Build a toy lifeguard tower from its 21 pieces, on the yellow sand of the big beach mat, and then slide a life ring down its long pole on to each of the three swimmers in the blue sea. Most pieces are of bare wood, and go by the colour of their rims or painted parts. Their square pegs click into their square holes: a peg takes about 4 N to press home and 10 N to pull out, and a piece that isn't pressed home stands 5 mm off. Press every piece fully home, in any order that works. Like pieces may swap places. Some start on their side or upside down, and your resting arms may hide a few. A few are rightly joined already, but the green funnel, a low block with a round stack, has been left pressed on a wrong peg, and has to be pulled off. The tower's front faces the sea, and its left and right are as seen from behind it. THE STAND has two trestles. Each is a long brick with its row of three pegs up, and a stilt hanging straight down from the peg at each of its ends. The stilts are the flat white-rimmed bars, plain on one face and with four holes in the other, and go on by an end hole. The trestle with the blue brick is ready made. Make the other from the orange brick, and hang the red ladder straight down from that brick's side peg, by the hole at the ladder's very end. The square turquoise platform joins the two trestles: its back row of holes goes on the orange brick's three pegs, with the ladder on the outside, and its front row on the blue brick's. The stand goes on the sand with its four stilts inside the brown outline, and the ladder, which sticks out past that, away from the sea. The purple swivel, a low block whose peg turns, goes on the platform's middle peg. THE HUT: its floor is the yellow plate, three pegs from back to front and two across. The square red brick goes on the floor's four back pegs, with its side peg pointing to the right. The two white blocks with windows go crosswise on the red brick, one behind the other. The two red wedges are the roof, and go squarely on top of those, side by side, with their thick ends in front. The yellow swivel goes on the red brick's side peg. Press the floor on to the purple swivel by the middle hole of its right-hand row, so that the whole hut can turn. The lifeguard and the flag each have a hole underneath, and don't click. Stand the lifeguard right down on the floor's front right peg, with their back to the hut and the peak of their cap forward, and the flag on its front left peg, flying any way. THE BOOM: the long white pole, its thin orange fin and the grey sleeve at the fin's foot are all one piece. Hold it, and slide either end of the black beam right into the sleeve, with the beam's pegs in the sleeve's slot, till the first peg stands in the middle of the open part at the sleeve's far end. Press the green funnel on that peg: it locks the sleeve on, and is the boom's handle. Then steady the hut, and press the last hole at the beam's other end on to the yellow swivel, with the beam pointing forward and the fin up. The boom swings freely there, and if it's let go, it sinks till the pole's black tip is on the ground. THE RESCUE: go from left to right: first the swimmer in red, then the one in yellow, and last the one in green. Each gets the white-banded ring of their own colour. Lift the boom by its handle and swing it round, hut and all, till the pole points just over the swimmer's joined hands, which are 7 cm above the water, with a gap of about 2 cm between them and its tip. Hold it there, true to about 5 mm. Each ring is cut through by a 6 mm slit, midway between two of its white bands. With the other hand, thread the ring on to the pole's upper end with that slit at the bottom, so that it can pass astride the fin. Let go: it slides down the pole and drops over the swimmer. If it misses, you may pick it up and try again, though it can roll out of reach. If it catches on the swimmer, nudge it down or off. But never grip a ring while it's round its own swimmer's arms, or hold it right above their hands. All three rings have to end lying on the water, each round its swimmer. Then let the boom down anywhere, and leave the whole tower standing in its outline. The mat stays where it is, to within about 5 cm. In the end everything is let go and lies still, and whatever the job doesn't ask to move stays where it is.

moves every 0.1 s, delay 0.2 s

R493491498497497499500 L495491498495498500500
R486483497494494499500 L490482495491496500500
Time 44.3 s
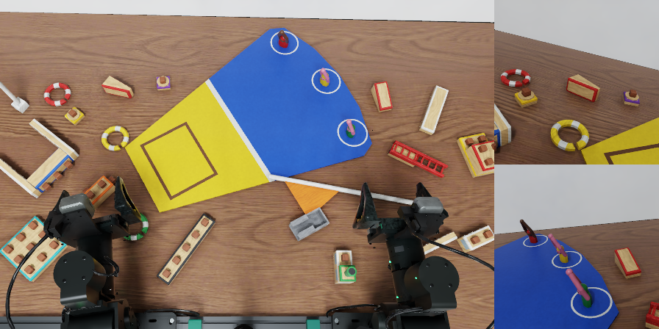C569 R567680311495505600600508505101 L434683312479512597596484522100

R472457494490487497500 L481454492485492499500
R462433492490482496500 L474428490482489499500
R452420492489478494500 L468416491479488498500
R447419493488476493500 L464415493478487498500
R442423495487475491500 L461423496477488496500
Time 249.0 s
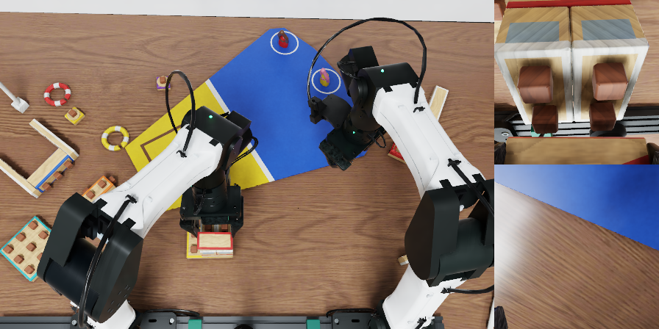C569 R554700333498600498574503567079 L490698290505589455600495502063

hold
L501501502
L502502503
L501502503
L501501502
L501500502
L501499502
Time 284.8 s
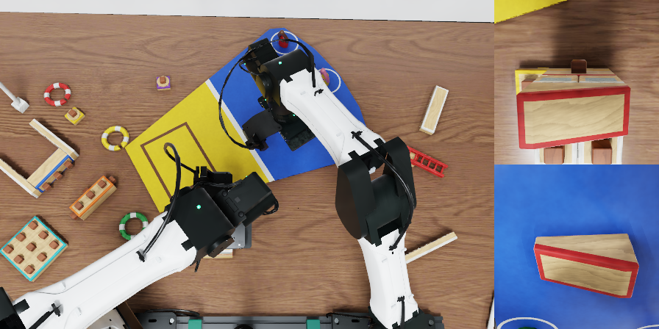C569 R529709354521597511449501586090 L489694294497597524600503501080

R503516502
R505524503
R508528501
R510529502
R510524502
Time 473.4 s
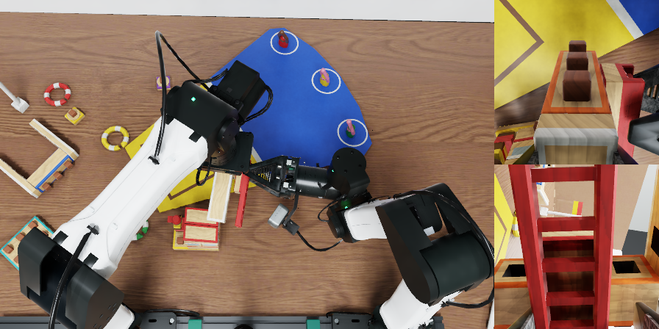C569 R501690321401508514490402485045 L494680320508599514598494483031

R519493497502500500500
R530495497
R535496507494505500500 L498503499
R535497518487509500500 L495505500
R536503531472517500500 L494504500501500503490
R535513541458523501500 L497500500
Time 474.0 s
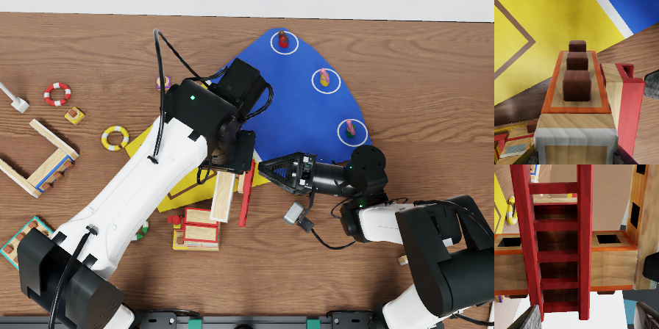C569 R510685323402507517491402484046 L495679320510599513598492483031

R539514546452529503500 L499498499
R543515549450533505500 L501496500
R548516545450536507500 L501496500
R552517542450538508500 L501496500502500498490
R555518535450540510500 L502496500502500498490
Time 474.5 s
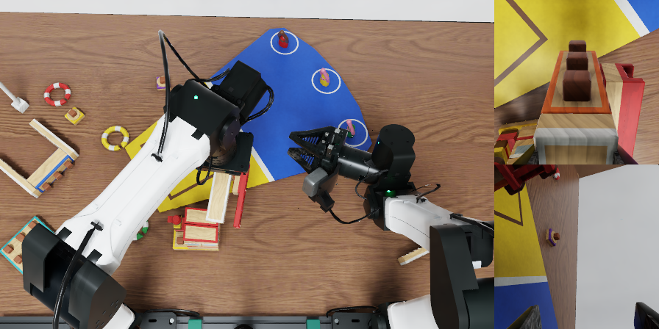C569 R525687336410518539497407535046 L494681320506599513599496484031

R558517531452541511500 L502496500502500497490
R560518522454543512500 L502496500502500497490
R562518517455544513500 L502496499502500497490
R563518508457545514500 L502495500502500497490
R564517503458546514500 L502495500502500497490
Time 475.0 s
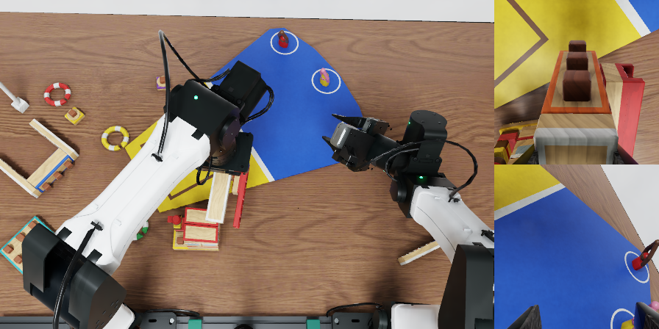C569 R546690345431538561536445575046 L493681320506599513599496484031

R563520494459548515500 L502495500502500497490
R562521489461549515500 L502495500502500497490
R561523481463550514500 L502495500502500497490
R561524476464551514500 L502495500502500497490
R559523469465552513500 L502495500502500497490
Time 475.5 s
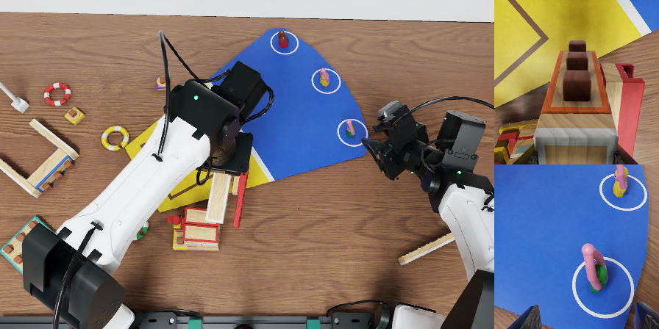C569 R568694341458562566582494557046 L493681320506599512599496484031

R557521464466553512500 L502494499502500498490
R553518457467554510500 L501494499
R550515453468554509500 L501494499
R546511447470555507500 L501494499
R544509443470556506500 L501494499
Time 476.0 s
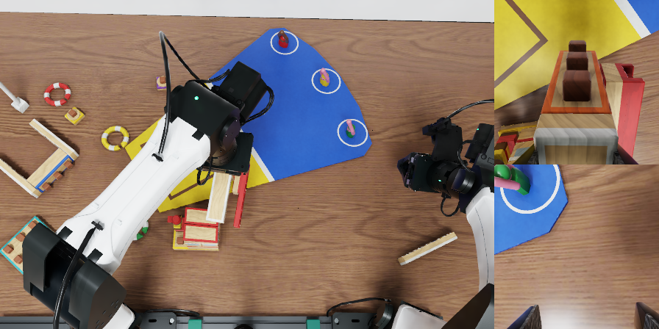C569 R586699325483584551597524492046 L494682320506599513599496484031

R539505438471556504500 L501494499
R535503436471555502500 L501494499
R526510441474547500500 L501495499
R519517448476539499500 L501497499
R511526462480526500500
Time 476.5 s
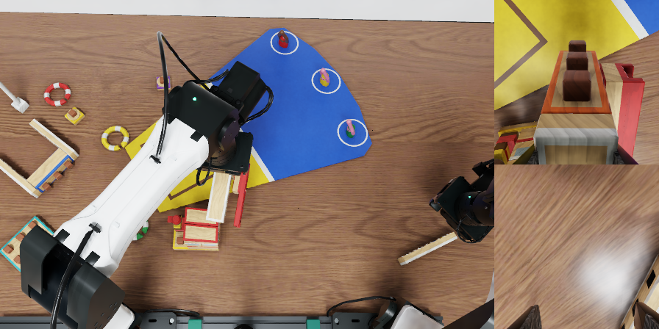C569 R597699302498597523566518427046 L494681320507599514599495484031

R505534470482517502500
R500532476485510503500
R499526479487506503500
R499518481489504502500
R499517483490503502500
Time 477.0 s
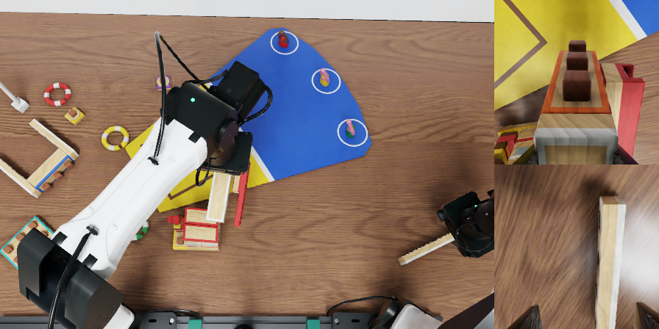C569 R601704295503599510544508411046 L494680320507599515599495484031

R499517483490503502500
R498517483490502503500
R498517482490502503500
R498517482490502503500
R498517483490502503500
R498517483490502503500
R498517483490502503500
R498517483490502503500
R498517483490502503500
R498517483490502503500
R498513486492501502500
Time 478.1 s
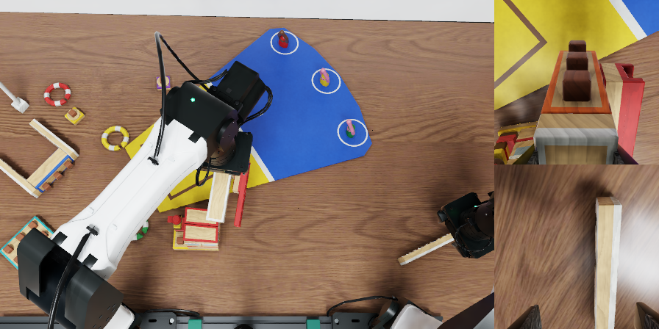C569 R601704295503600509542507410046 L494680320507599515599495484031

R499506491495501500500
R499502494497500500500
R499502495
R498502496
R498502496
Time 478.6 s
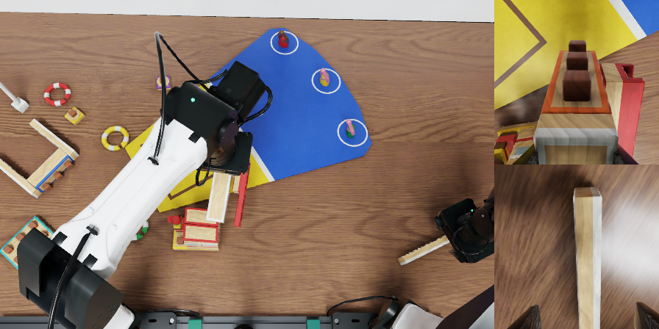C569 R601707292501600503541502409046 L494680320507599515599495484031

R498502496
R498502496
R498502496
R499501497
R499501498
hold
R499505499
R499508499
R499517498
R500522500
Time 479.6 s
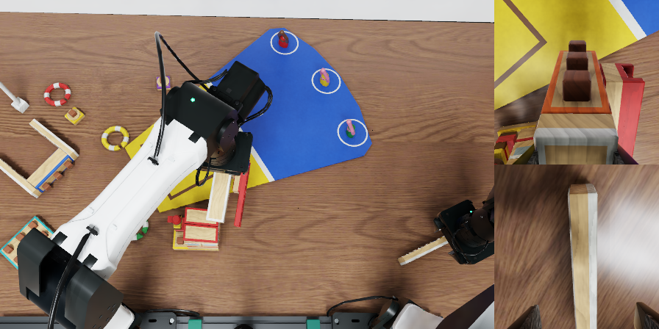C569 R600708291501600501541501409046 L494680320507599515599495484031

R499525499
R499525499
R500521500
R499517500
R500511501
